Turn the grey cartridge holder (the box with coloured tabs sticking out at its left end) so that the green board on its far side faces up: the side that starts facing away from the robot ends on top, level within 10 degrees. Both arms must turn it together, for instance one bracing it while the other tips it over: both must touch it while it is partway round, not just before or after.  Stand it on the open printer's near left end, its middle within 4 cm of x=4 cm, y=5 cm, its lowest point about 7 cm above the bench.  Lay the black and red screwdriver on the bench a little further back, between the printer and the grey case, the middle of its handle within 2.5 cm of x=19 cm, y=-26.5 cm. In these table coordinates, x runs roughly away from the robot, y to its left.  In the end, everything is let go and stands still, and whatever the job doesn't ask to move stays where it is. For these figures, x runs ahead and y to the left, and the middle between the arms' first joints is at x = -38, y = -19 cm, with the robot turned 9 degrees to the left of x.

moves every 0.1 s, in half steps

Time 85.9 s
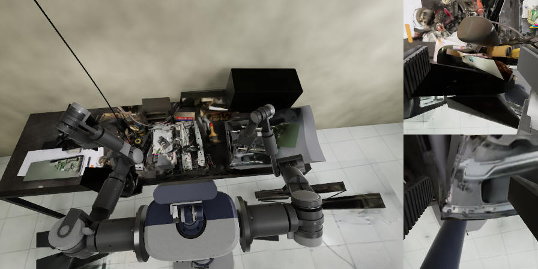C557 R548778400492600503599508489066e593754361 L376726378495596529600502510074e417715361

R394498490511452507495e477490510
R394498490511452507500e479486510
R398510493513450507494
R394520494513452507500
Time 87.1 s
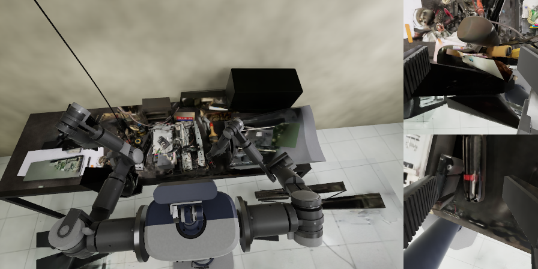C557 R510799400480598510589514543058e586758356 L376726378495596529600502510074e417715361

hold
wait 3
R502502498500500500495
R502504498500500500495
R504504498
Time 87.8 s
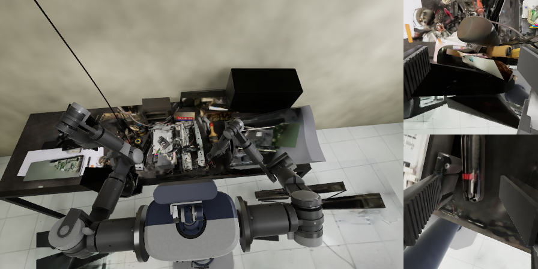C557 R510800400480598510589514543053e586759356 L376726378495596529600502510074e417715361

R502504498
R502504498
R502504498e516494505
R502504498e517492508
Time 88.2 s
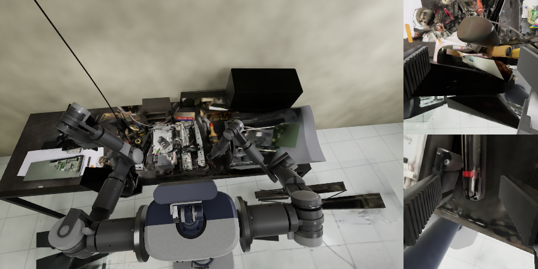C557 R510801399480598510589514543053e588759356 L376726378495596529600502510074e417715361

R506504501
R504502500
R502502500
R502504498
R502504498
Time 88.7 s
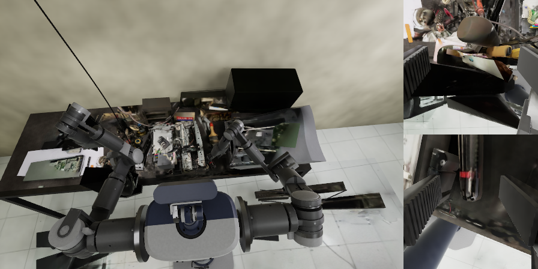C557 R511802399481598510589513543053e589758356 L376726378495596529600502510074e417715361

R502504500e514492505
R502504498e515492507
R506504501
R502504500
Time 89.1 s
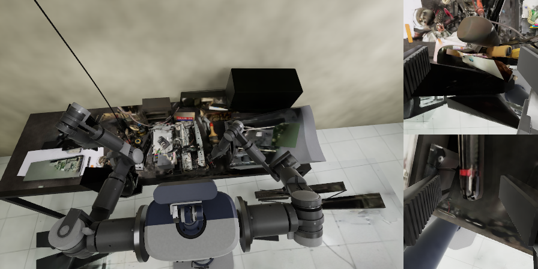C557 R511803398480598510589514543053e591758357 L376726378495596529600502510074e417715361

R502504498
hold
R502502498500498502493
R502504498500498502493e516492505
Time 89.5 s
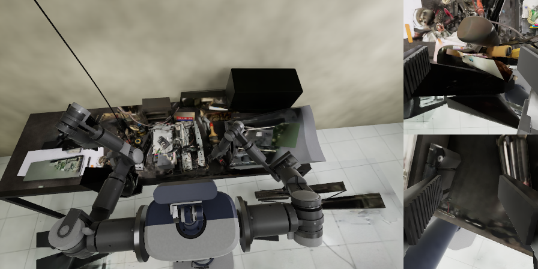C557 R511803398480597510589514543051e592758356 L376726378495596529600502510074e417715361

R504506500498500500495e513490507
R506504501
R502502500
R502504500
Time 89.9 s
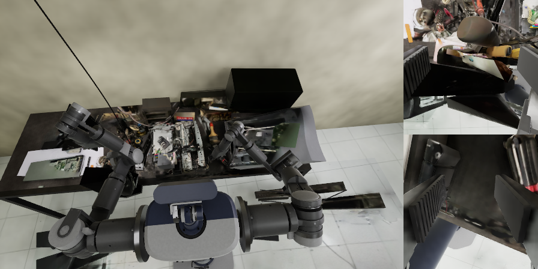C557 R512804398480598509589514544045e594757357 L376726378495596529600502510074e417715361

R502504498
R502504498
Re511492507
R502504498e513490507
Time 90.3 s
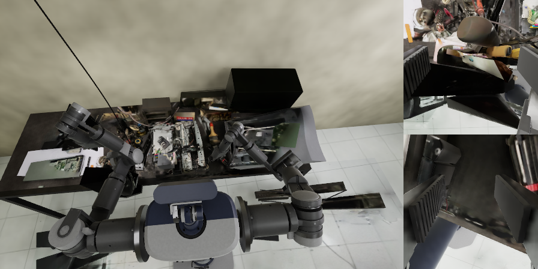C557 R512805397480598509589515544045e595757357 L376726378495596529600502510074e417715361

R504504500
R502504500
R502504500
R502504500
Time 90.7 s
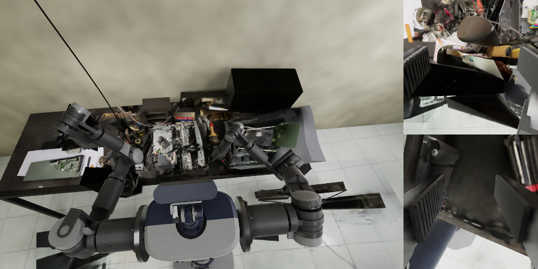C557 R512806398480597509589514544045e596756357 L376726378495596529600502510074e417715361

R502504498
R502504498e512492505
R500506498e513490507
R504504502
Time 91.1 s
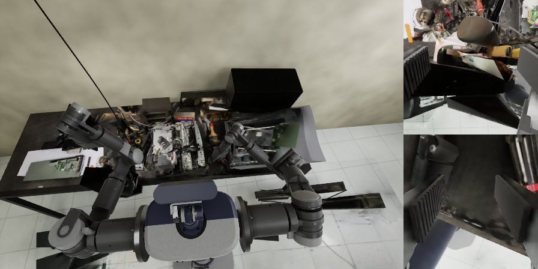C557 R512807397480598509589514544045e597755358 L376726378495596529600502510074e417715361

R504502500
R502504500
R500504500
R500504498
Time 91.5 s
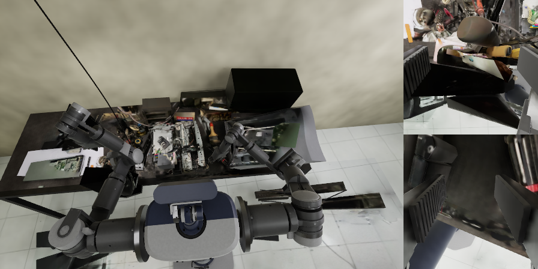C557 R512808397480597509589514544045e598755358 L376726378495596529600502510074e417715361

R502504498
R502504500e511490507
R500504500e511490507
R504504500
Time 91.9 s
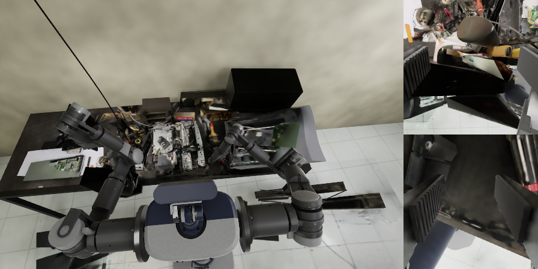C557 R512809397480598509589514544045e599754358 L376726378495596529600502510074e417715361

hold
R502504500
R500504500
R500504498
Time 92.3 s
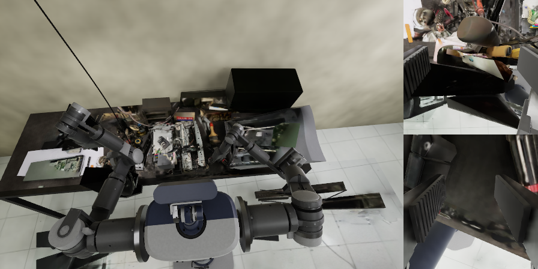C557 R512809397480597509589515544045e599754358 L376726378495596529600502510074e417715361

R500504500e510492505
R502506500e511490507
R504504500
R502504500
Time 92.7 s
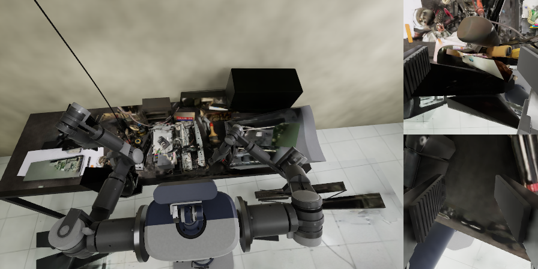C557 R512811396480598509589514544045e600754359 L376726378495596529600502510074e417715361

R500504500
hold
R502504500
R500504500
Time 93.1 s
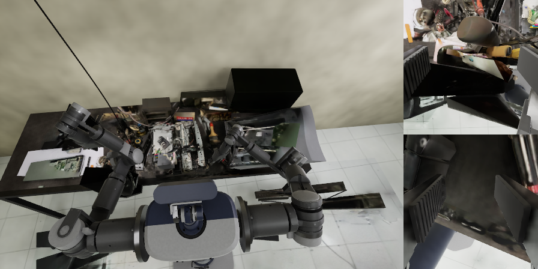C557 R512811397479597509589515544045e600754359 L376726378495596529600502510074e417715361

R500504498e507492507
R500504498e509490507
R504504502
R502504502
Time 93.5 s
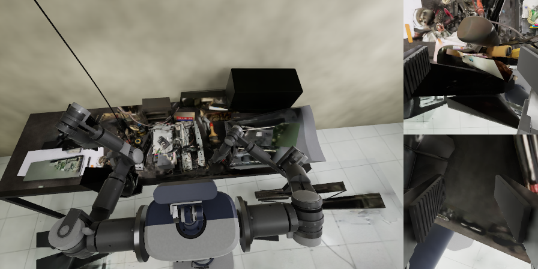C557 R512813396480598509589514544045e601753359 L376726378495596529600502510074e417715361

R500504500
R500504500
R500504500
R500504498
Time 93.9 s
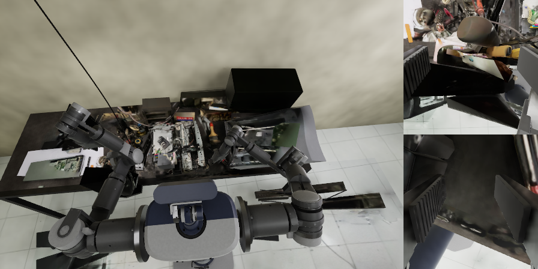C557 R512813396480597509589515544045e602753359 L376726378495596529600502510074e417715361

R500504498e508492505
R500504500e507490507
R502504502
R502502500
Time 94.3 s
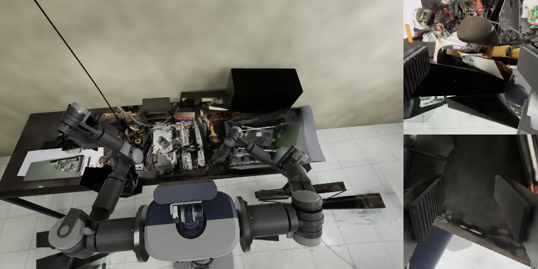C557 R512815396480598509589514544045e602752360 L376726378495596529600502510074e417715361

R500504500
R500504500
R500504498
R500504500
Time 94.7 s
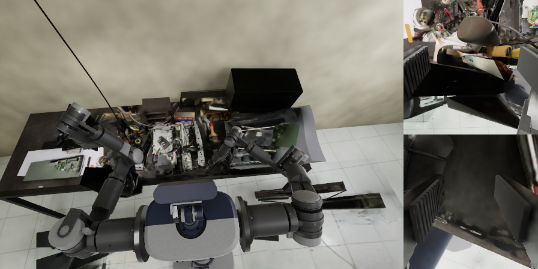C557 R512815396480597509589515544045e602752360 L376726378495596529600502510074e417715361

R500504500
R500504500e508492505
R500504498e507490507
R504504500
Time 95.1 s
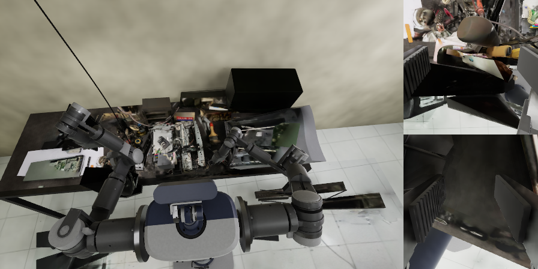C557 R512817396480598509589514544045e603752360 L376726378495596529600502510074e417715361

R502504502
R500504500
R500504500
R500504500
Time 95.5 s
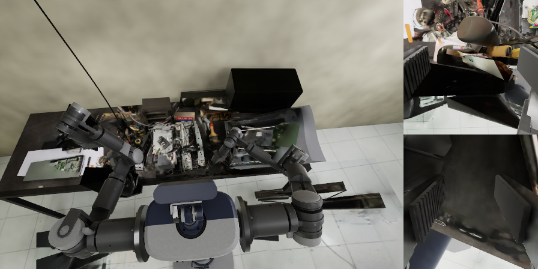C557 R512817396480597509589515544045e603751360 L376726378495596529600502510074e417715361

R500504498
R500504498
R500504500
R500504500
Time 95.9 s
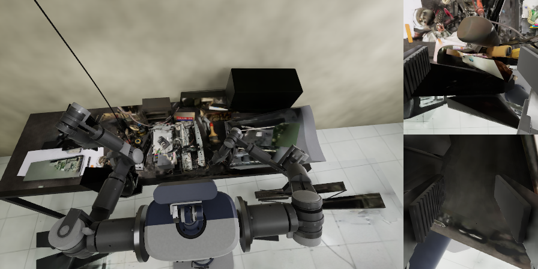C557 R512818396480597509589515544045e603752360 L376726378495596529600502510074e417715361

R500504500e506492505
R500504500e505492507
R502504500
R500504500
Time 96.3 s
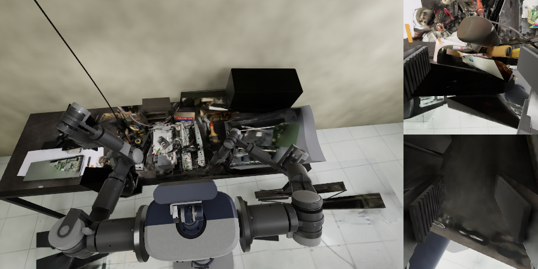C557 R511819395480597509589514544045e604751360 L376726378495596529600502510074e417715361

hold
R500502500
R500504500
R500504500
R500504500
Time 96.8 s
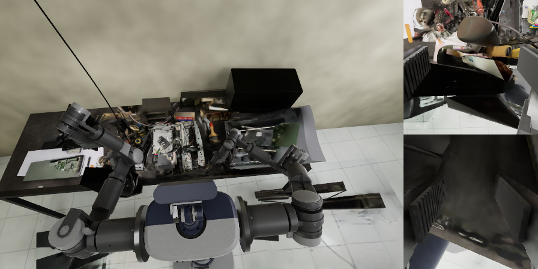C557 R511820396480597509589515544045e604751360 L376726378495596529600502510074e417715361

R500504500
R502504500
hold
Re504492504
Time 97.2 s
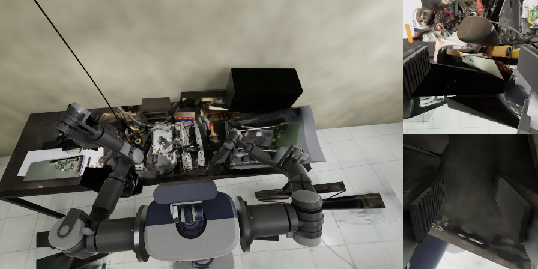C557 R511820396480597509589515544045e604752360 L376726378495596529600502510074e417715361

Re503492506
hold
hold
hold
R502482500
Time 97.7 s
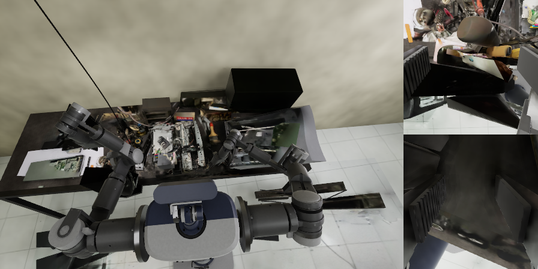C557 R512821395480598509589514544045e604751360 L376726378495596529600502510074e417715361

R504466500
R509448511503492492500
R514434521506484482500
R513448533508478475500
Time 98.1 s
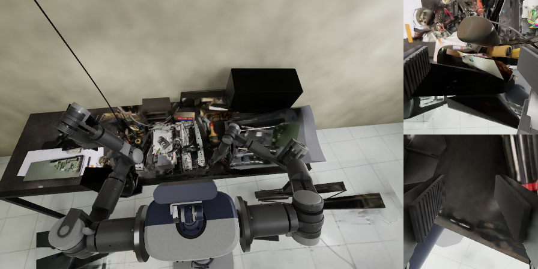C557 R515811398488599510586505551045e601744366 L376726378495596529600502510074e417715361

R514468540511472467500
R511480533509472467505
R507484531509474471505
R506488527506480476506
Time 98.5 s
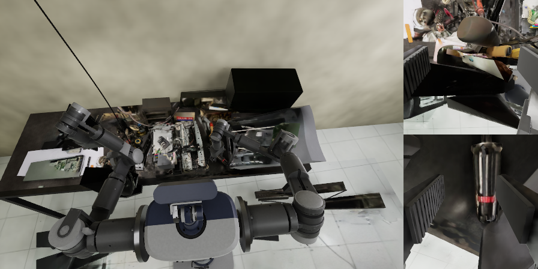C557 R519807405509598516573483566048e589735373 L376726378495596529600502510074e417715361

R506490521504484482500
R505494514503488486500
R503496510503492490500
R498496504
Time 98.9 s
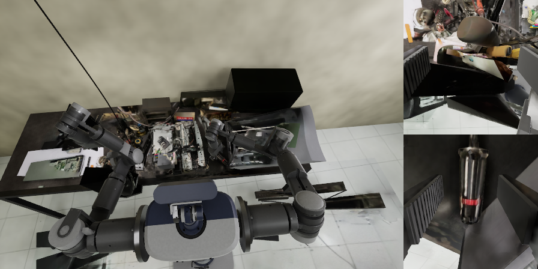C557 R520806407517597519565475572049e584732375 L376726378495596529600502510074e417715361

hold
hold
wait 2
R504516504502504500500
R507532511502506498500
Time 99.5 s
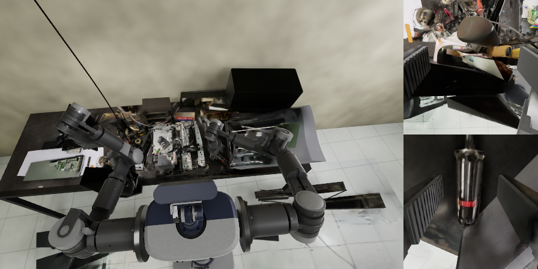C557 R520807409518596520566473570049e584732375 L376726378495596529600502510074e417715361

R511546511
R511554511500504498500
R511544507
R508532503
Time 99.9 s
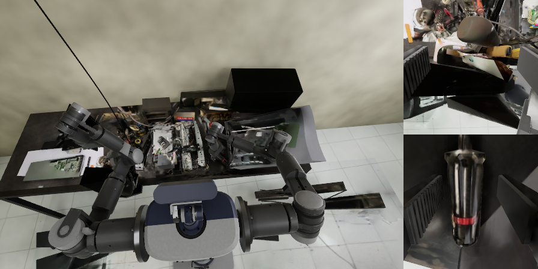C557 R522816411520596520568472568049e584735373 L376726378495596529600502510074e417715361

R506524503
R506518501
R502510500500500500473
R500504500500500500473
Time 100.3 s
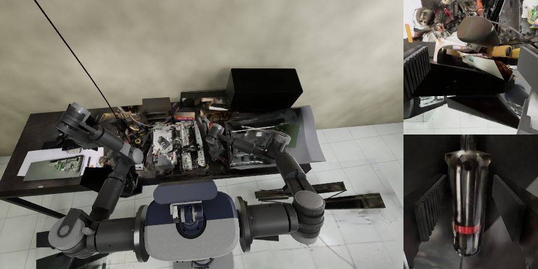C557 R522820411519596520567472569041e584737372 L376726378495596529600502510074e417715361

R500500500500500500482
R500500500500500500488
R500500500500500500488
R500500500500500500488
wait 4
R498484504500508500490
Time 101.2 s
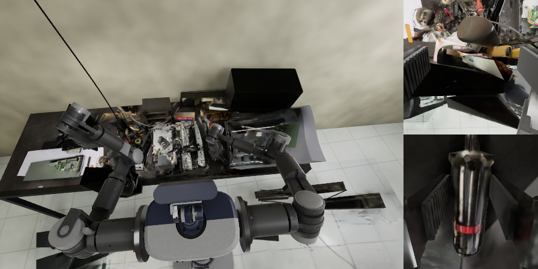C557 R523820411520596519568472568036e583736372 L376726378495596529600502510074e417715361

R491466507500516500490
R489470515500532504490
R488480521499546506490
R490490519497550506490
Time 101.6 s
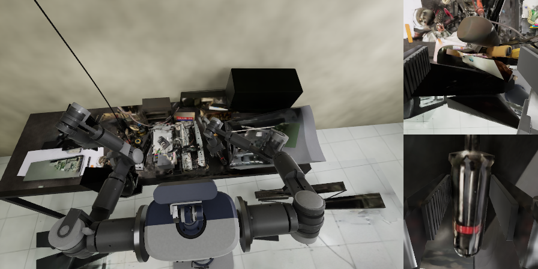C557 R521815414522597513585474547036e578735373 L376726378495596529600502510074e417715361

R490494519499552506490
R492496517499552508490
R494498518499552508490
R496500520499552508490
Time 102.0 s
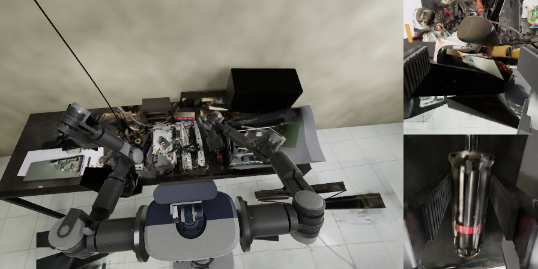C557 R521815418521598505597478514036e573734373 L376726378495596529600502510074e417715361

R492502519497552508490
R494504518497552506490
R494504518499550506490
R495506516499540506490
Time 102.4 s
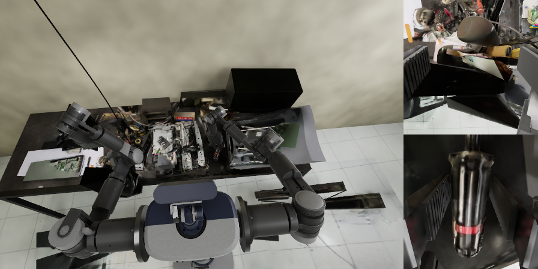C557 R520816422516599496594483472036e568732373 L376726378495596529600502510074e417715361

R497508514497534506490
R497514510500522504490
R497520506500510502490e489510493
R498520502
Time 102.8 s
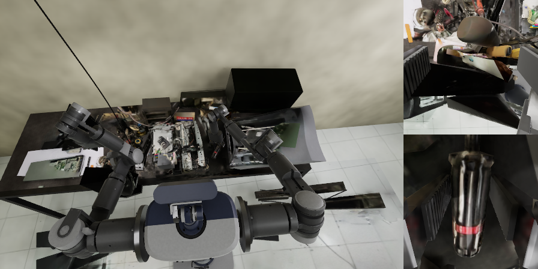C557 R520818425514599495590485458036e566731373 L376726378495596529600502510074e417715361

R496516500
R500506500500500500520
R500500500500500500520
R500502500500500500516
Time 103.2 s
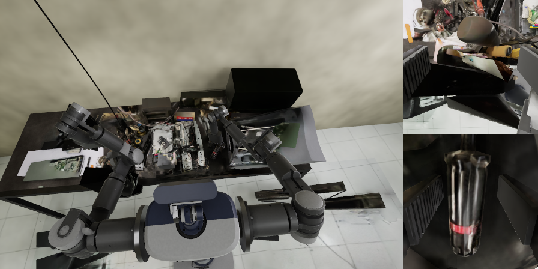C557 R519819425513599494590486458051e565732372 L376726378495596529600502510074e417715361

hold
hold
hold
hold
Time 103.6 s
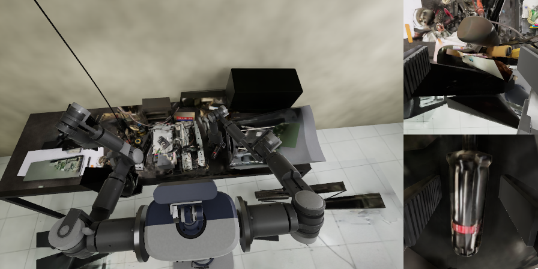C557 R519820425513599494590486458053e565732373 L376726378495596529600502510074e417714361

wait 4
R500490500 L502488522504506496500
R498480500 L506476545509512495500
R496464504 L509458573513520491500
R493452505 L513444596517526488500
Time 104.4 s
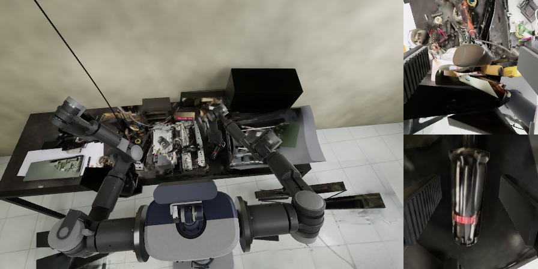C557 R518815425513599494590485458053e565730373 L377720390504593536600497498074e418708362

R491438507 L526446605519524486500
R489428507 L538454610524522484500
R489422509 L566488594525510486500
R487420509 L589520579527498486500e565558470
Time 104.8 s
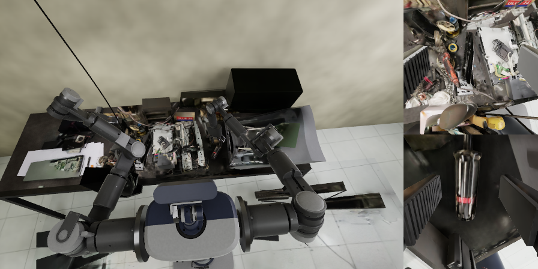C557 R517800426514599494590485458053e564724376 L387713412517583553598488487074e424704360

R484422504502498502500 L607548556525490488500e554624457
R478422502502496504500 L605566538521482492500
R467430493505494509500 L604582524518480496500
R457436484507490513500 L601588513516478496500
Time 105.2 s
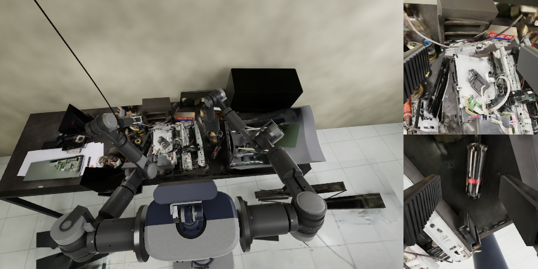C557 R510784425509600497592491462053e563719377 L409725422514571569598481500074e432734346

R450452475509484515505 L598594505518476498500
R443466469510482517505 L599598499518476498500
R439480462510480519507 L594604483520476500500
R436488458510480521505 L593608471524476502500
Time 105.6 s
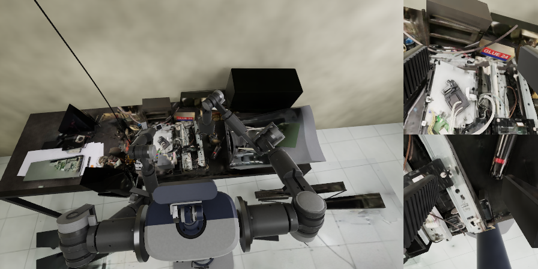C557 R498777418495600504597506475057e565724376 L428740423499555583596476517074e433764316

R438494456510480521507 L574612441529480509500
R438496456510480521506 L554610419535482515500e407606290
R438496456510480521508 L518604391532488523500e359582314
R438494456510478521506 L485584382531494533500
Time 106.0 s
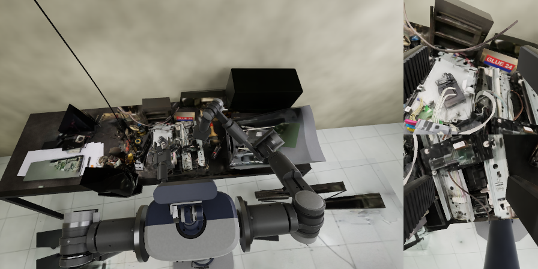C557 R483774409477597510597523490064e567732373 L436756406482528594595480524074e416783276

R436494454508478521507 L467570380527496535500
R436496454508480521505 L457562381527498535500
R436498456510482521506 L456560387525500534500
R436502458508482519505 L458562392523500538500
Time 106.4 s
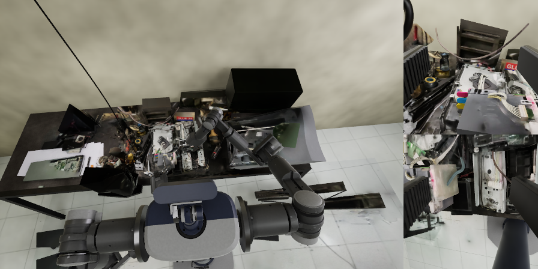C557 R470773400461591512592539507069e568739369 L428766382476501597597496524074e387784252

R439508464507484515506 L465560418515500538500
R443512469505488511505 L475558443507500537500e452478451
R450516477503492506500 L483546464501500528500e482482454
R457522486 L488540477498500520500
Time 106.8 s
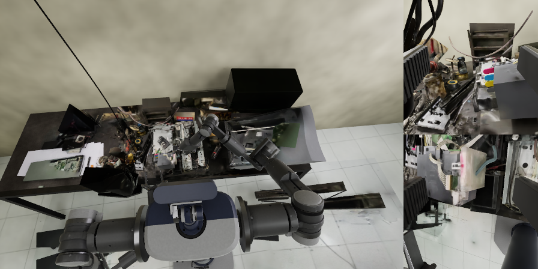C557 R458776395453588512588545515073e565743366 L423777371477490597595517525074e376780243

R465522491 L493518489499500510500
R471518493 L498506498
R476512496 Le514494479
R484510497 Le516494475
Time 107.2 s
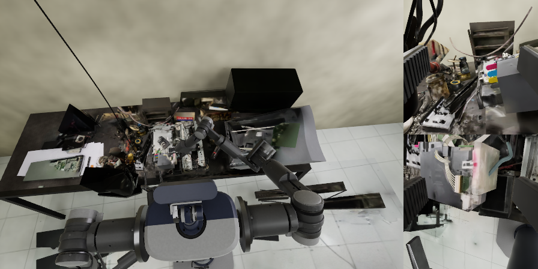C557 R452779394453588512588545515073e561744364 L422778370477489597595521525074e376780241

R492506497 L496504498
hold
hold
hold
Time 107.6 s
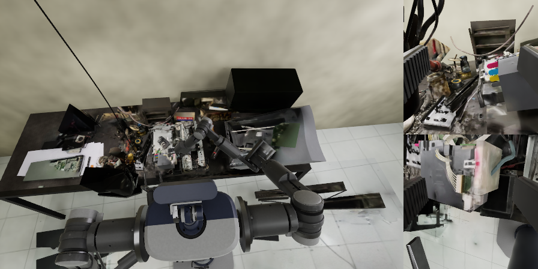C557 R452780394453588512588545515073e560744364 L422778370477489597595521525074e377779240

R498502502 L500504504497502508460
R496508502 L499508508494506518460
R494514503 L495514512489510531460
R492518503498500502500 L490520517486512543460
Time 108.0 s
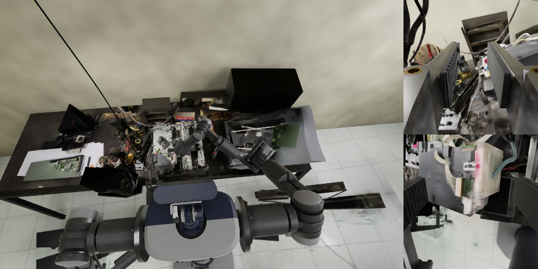C557 R451782394453587512588545516073e560744363 L423781372484492598590539517017e372778239

R489522505 L488520519484514547475
R489526505498502500500e502496502 L488522519483514549492
R487528505e500494504 L486522519483514549500
R489530507 L488522519483516551500
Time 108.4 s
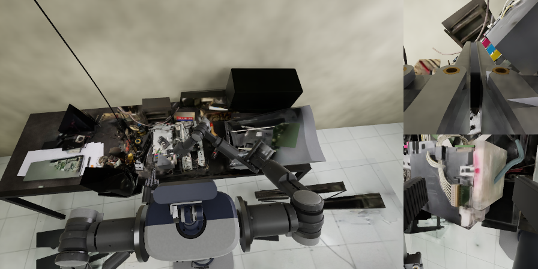C557 R448788396453587511588546514073e560745363 L421786376498502600569572500000e365775237

R489526505 L488522523483514549500
R488522501498502500500 L490524525484514547500
R488520501 L491524535486514545500
R488518501 L492528545486512545500
